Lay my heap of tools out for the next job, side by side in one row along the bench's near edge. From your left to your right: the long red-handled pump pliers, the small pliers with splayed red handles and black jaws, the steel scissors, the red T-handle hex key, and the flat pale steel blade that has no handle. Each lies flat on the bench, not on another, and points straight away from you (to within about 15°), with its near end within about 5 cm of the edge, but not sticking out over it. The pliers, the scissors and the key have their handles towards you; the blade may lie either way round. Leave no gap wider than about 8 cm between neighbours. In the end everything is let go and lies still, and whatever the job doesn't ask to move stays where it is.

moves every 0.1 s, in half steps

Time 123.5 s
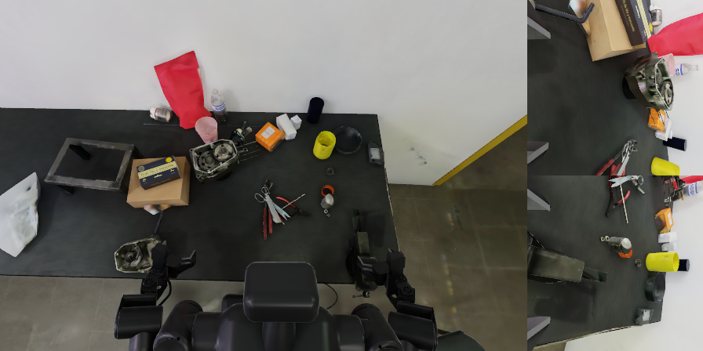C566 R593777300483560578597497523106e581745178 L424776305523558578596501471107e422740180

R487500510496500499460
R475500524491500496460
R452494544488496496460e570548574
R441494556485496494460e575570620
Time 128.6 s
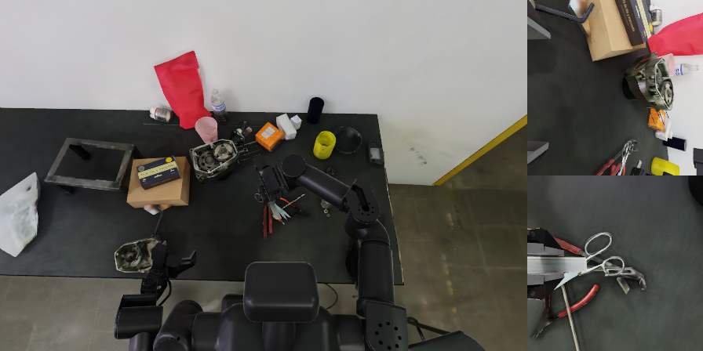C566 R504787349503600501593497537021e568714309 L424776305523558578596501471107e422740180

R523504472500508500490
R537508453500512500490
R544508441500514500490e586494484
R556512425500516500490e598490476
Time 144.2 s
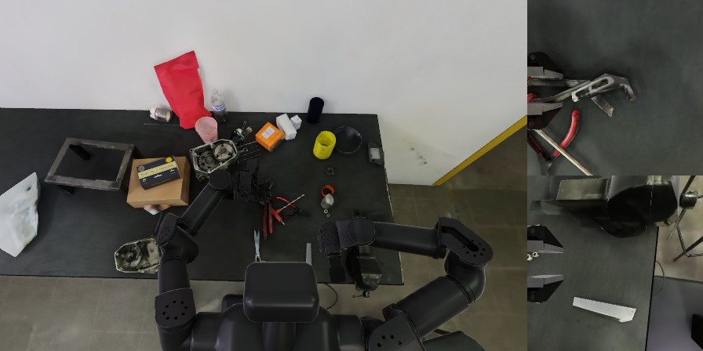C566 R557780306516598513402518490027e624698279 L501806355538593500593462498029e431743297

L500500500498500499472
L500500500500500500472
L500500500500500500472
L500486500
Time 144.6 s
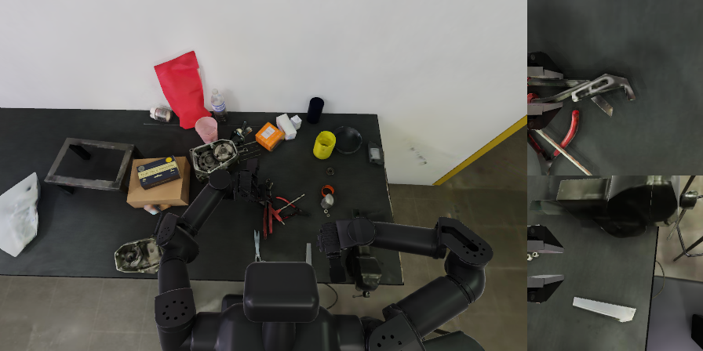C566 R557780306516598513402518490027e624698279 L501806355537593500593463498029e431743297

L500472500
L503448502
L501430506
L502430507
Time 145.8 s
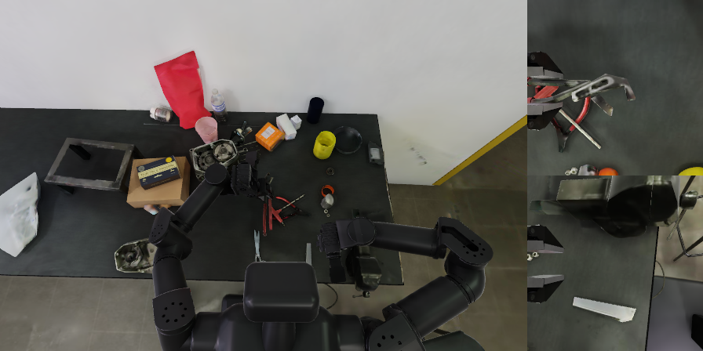C566 R557780306516598513402518490027e624698279 L501791355538593500593462498029e427739298

hold
hold
L482500491500500503490
L464500481501500508490
L438506469499498514490
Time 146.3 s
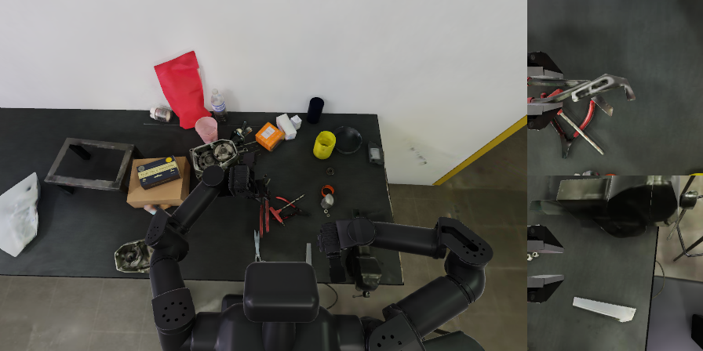C566 R557780306516598513402518490027e624698279 L498790353535594500594465498029e424739297

L427506461500500517490e431482479
L406510452501500523490e417472474
L388508446501500528490
L383508443499500529490
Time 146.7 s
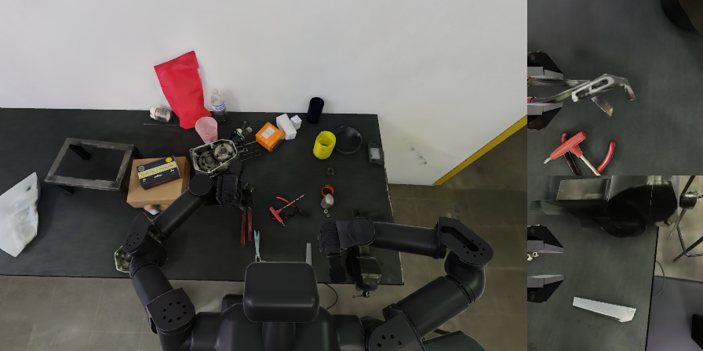C566 R557780306516598513402518490027e624698279 L478791343518598500598482498029e407735290

L385510437497500528490
L384512439500500527490e423458453
L382512437500500527490e424450451
L386512443500500530490
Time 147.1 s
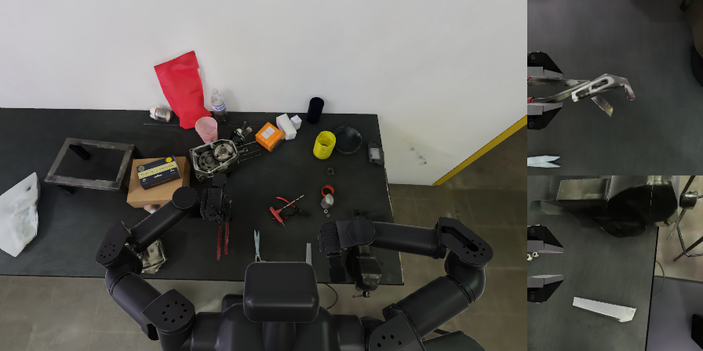C566 R557780306516598513402518490027e624698279 L455793331499600500600501498029e393728281

L397516448500498527490
L421536456498500519490
L435550464498500516490e476480475
L462554474498500509490e489486492
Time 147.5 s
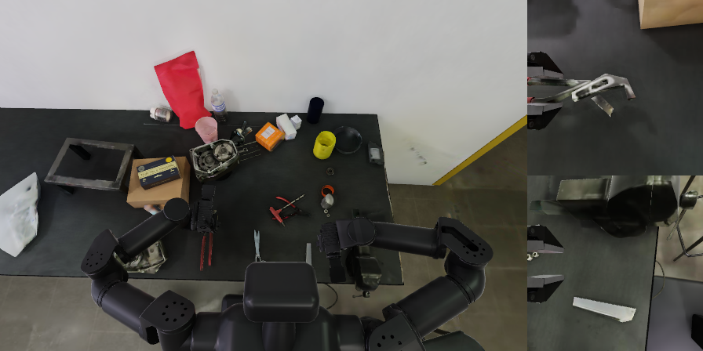C566 R557780306516598513402518490027e624698279 L441800323487599500599513498029e387725274

L480550490
L491538498
L495530496
L498516496499500502516
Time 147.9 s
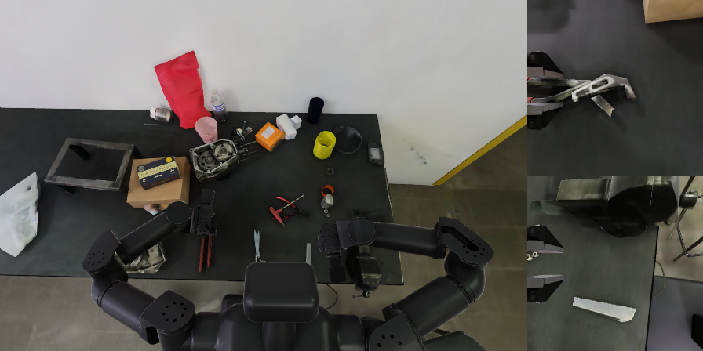C566 R557780306516598513402518490027e624698279 L439807322486599500599514498029e387725274

L497508498499500502516
L497504498499500502513
L497504498
L497504498
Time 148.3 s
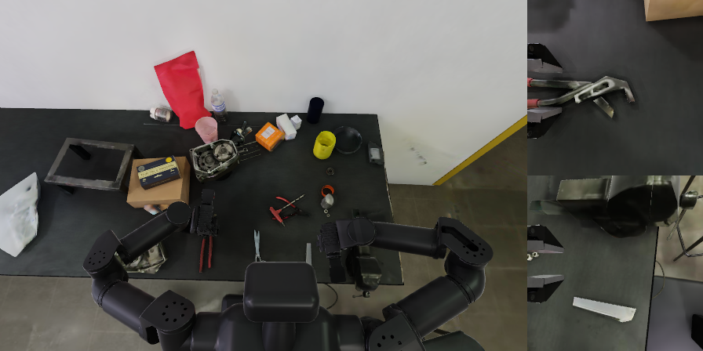C566 R557780306516598513402518490027e624698279 L439807322486599500599514498043e387725274

L496504499
L497502498
hold
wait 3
R490502513499508502494 L498488499
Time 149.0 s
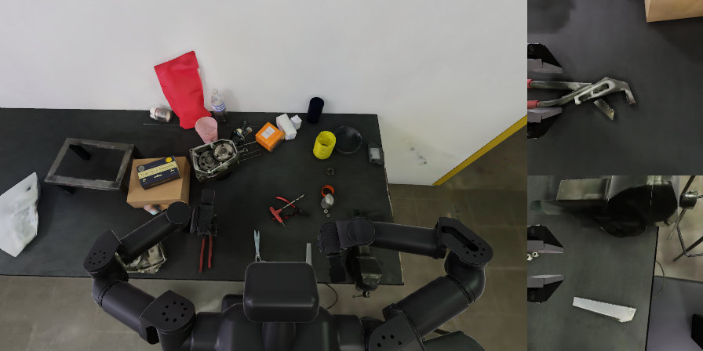C566 R557780306516598513402518490027e624698279 L439807322486599500599514498043e387725274

R481504523499516504494 L500474500
R467508538500526507500 L499456504
R458512546498532509500 L501442506
R447516561498540509500 L498430506
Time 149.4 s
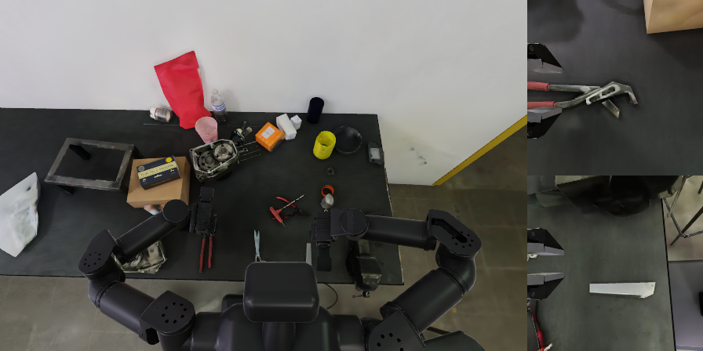C566 R551782313514599510401513507022e620699285 L439800321485599498599515498043e386723274

R439518569497548510500 L500422507e486454502
R431520576496552512500 L498424509e488450503
R428520581496556512500e436546549 L494428511
R424520583496556509500e428552546 L497442508
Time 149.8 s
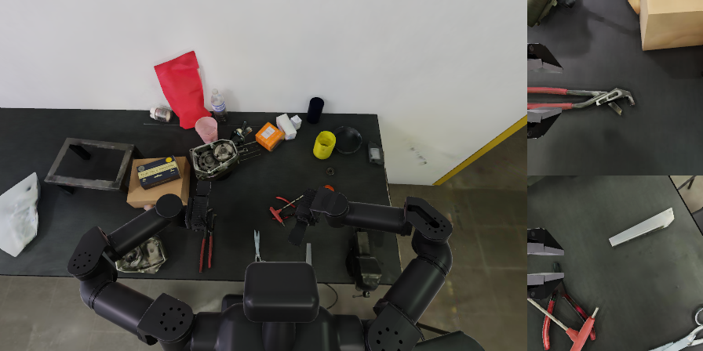C566 R536785331508600503412506548022e606705296 L439785321486599499599514498043e384715274

R423524577493556510500 L500456507
R428526571491552508500 L498476506
R435526567492548507500 L498488506
R449530552495538504500 Le499476504
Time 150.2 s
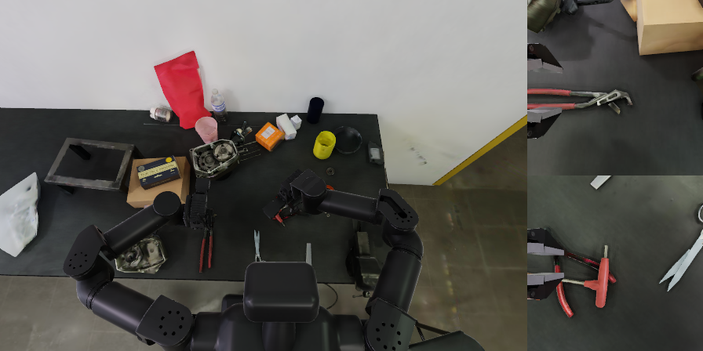C566 R522790346502600496435505576022e591713304 L439781322486599499599514498043e383711274

R460536540495530504500 Le498472506
R478538519496516502500 L496494505
R494534505499506502500 L499494504
R501520498
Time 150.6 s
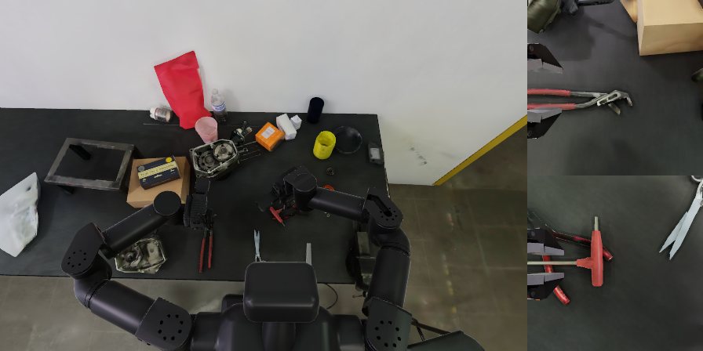C566 R518797349500600494443505582022e584717305 L439780322485599499599515498043e383709275

R502508497
hold
hold
hold
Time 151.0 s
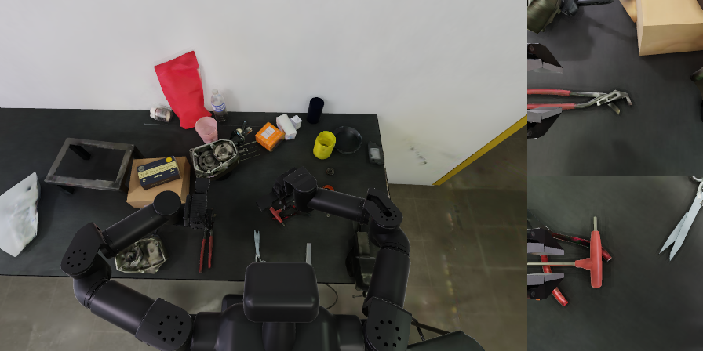C566 R518797349500600494443505582022e584718305 L439780322485599500599515498043e383708275

hold
hold
R500514500
R501528498
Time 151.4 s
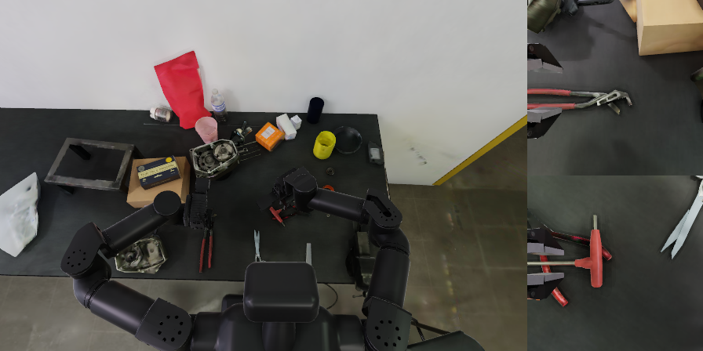C566 R518799349500600495443505582022e584718305 L439780322486599500599514498043e383708275

R501534496
R499534494
R500526497
R500520497
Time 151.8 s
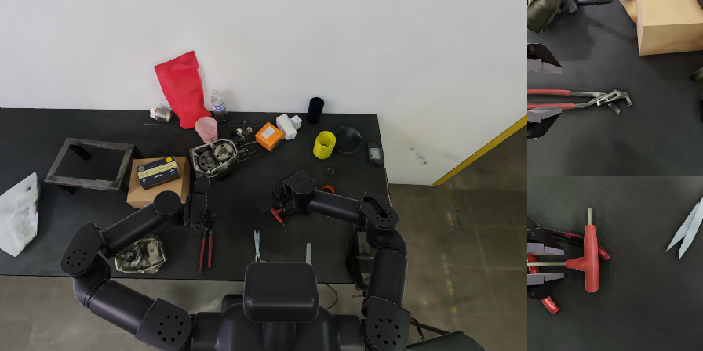C566 R518804349500600494443505582022e583721304 L439780322486599500599514498043e383708275

R498510499498500499478
R500504497498500499478
R498500499500500500489
hold
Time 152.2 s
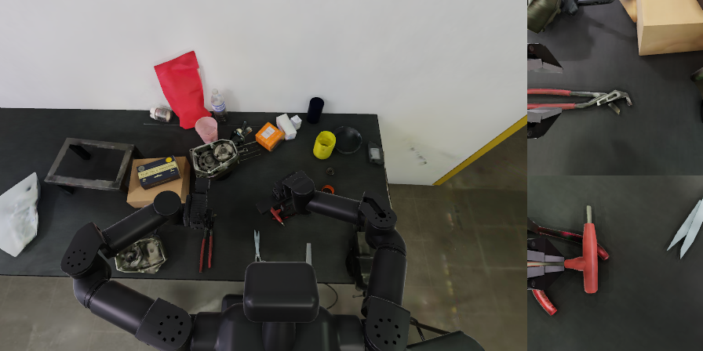C566 R518805349501600494443505582005e582721304 L439780322486599500599514498043e383708275

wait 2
R500488500
R500478500
R499458502
R500446503
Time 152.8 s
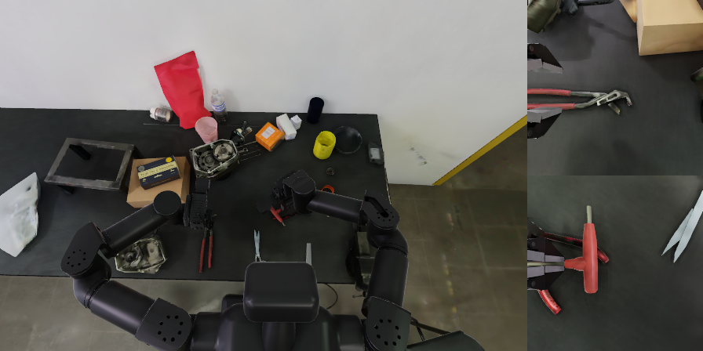C566 R518800348501600493443506582005e584719305 L439780322486599500599514498043e383708275

R499446504
R499452504
R499472504
R499488504
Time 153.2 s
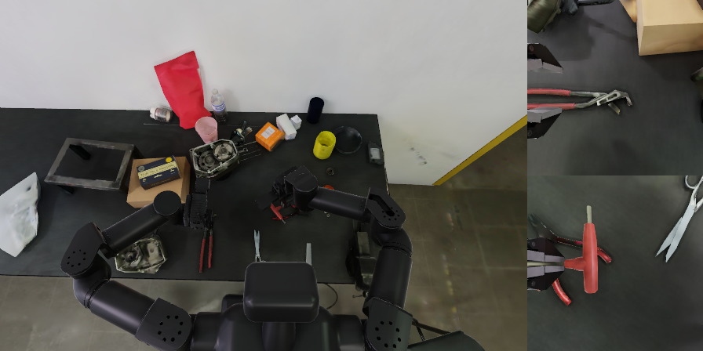C566 R518793348501600494443505582005e585716305 L439780322486599500599514498043e383708275

hold
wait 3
R499498482500490500496
R497498463502480501496
R498500439500468503496
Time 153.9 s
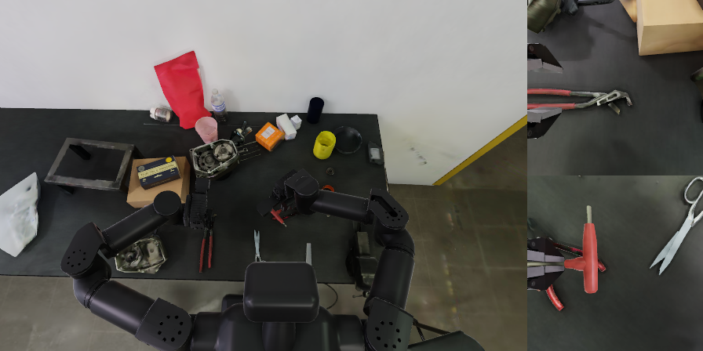C566 R518793345501600494438505578005e587715305 L439780322486599500599514498043e383708275

R496502425500462503496
R495502406502454504496
R493502392504446505496
R494502384503442502496
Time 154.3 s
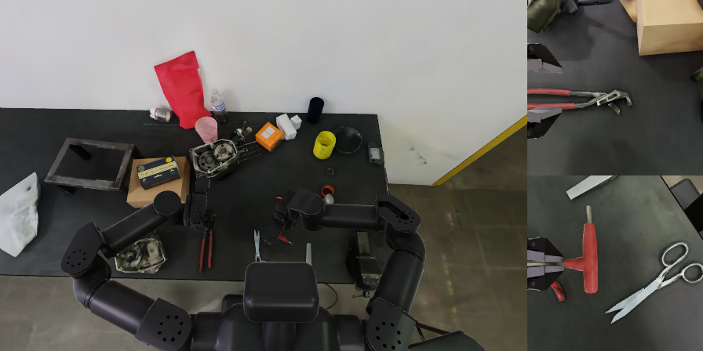C566 R516793327499600496416501554005e595714302 L439780322486599500599514498043e383708275

R494502381503440502496e528512483
R494510388502444504496e519520484
R494520394499452504496
R496536418499462502496
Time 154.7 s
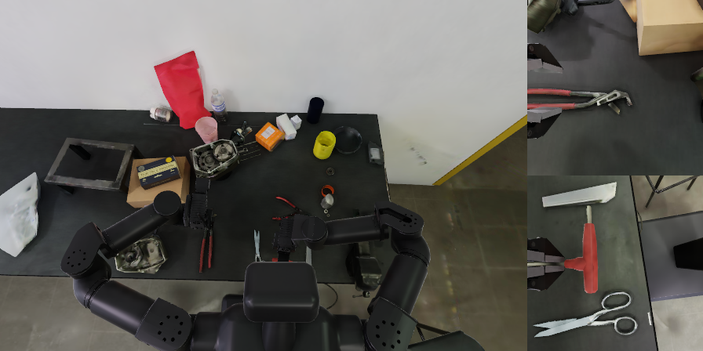C566 R515794304498600499401498516005e598716299 L439780322486599500599514498043e383708275

R498548436500472500496
R499550462500484500496
R499548477498492499496
R500538493
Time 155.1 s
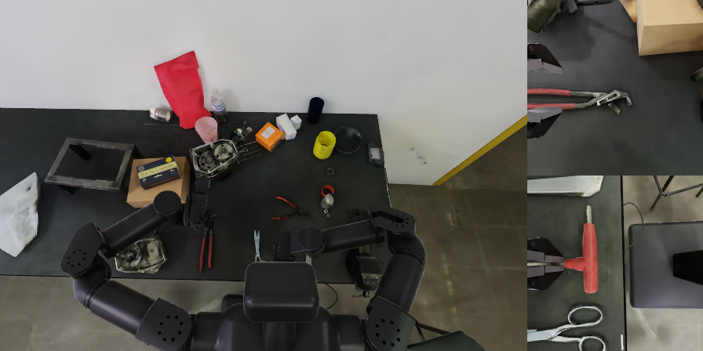C566 R515804296498600499400498504005e597720299 L439780322486599500599514498043e383708275

R499528494e496522495
R498514496499498502514e499516494
R498506496499500502513
R500502500500500500510
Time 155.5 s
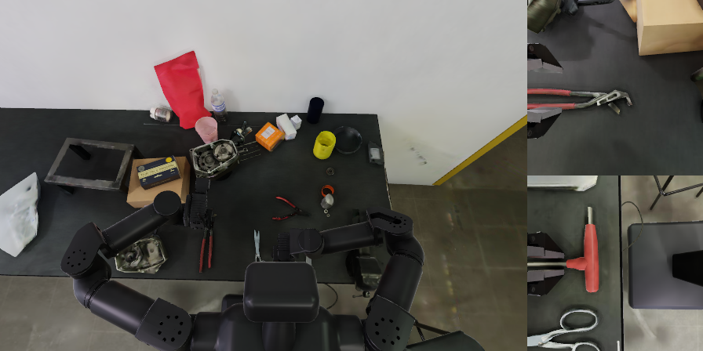C566 R515807296498600498400498503015e596723298 L439780322486599500599514498043e383708275

hold
hold
hold
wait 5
R500484500 L515504504498510499483
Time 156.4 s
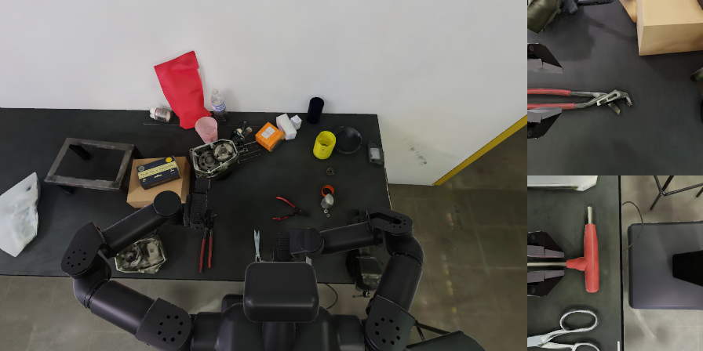C566 R515807296498600498400498503016e597722298 L439780322486599499599514497040e384708276

R500468500 L530506507498520499483
R502446504 L552510511497532498489
R508432506 L566512515495542496500
R533424512 L584516520494554495500e568488586
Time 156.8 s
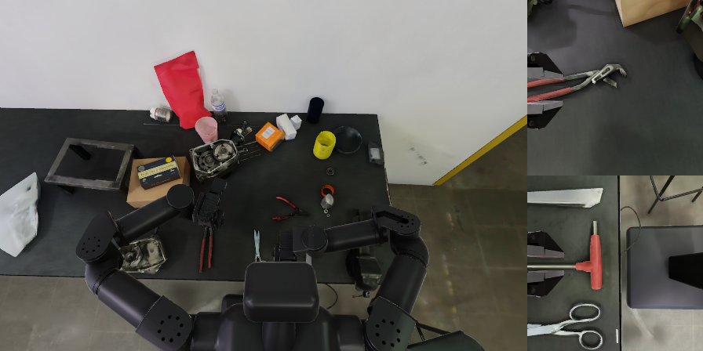C566 R516798295499600497400499502016e598719299 L448782324488599500596512476027e389710283

R556424515 L598518523494562495500e587482594
R586442519e587464443 L602512531495568496500
R604458520e596470424 L609514528495570494500
R610470520 L613518526496570495500
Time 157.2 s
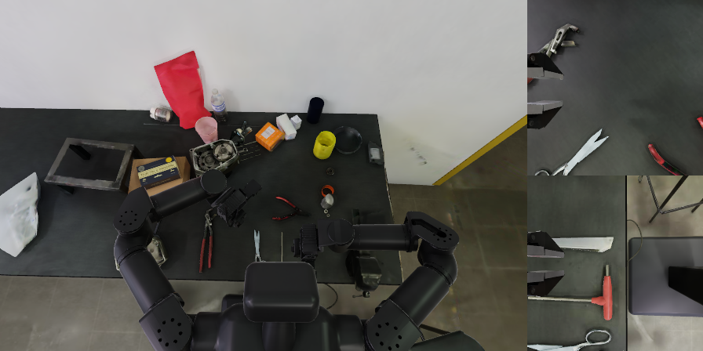C566 R534786298498600498400499501016e616710287 L470786329492600500570506429027e411709302

R604470520 L615520523495570494500
R591474518 L620518519495570494500e625502546
R580478517 L622518516494568491500e610468537
R560484513 L618514525499576494500e600438530
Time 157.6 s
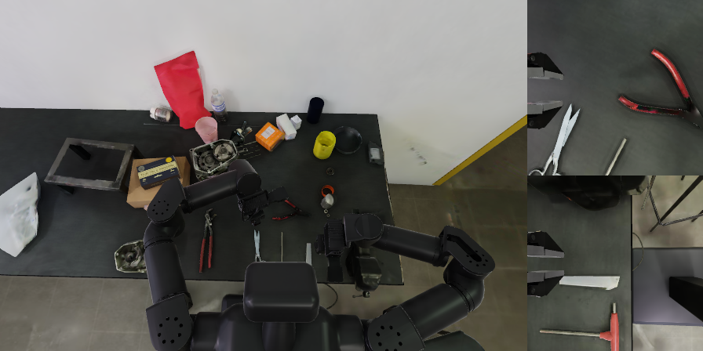C566 R551782300498600498400498501016e627705274 L487790332496600499542501409027e429712310

R548486513 L630516529499586494500e607424527
R524490508e512504477 L629524528499588494500e607428520
R508496506e506508489 L620530527501588496500e602444514
R498500499 L582536514502568501500e577472507
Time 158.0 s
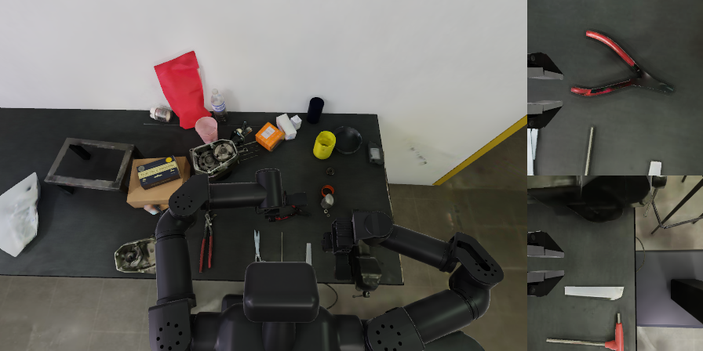C566 R556780302498600498400498502016e630705269 L505795337503600500508500400027e442704313

L539540501501542506500e549500501
L507526498499512504500
L497510500
hold
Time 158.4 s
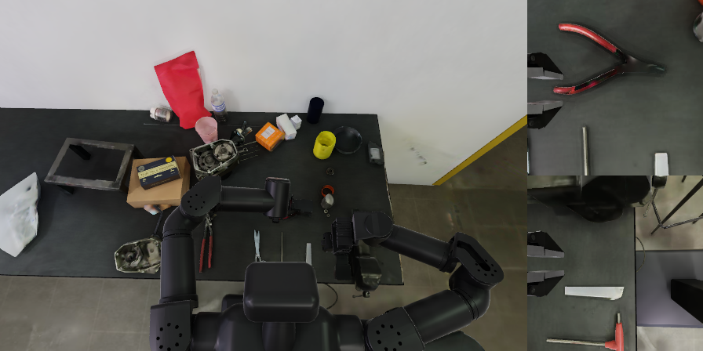C566 R556780302498600498400498503016e630705269 L509800337500600500490500400027e448704313

hold
L503514500
L504528498
L502534497
L501534498
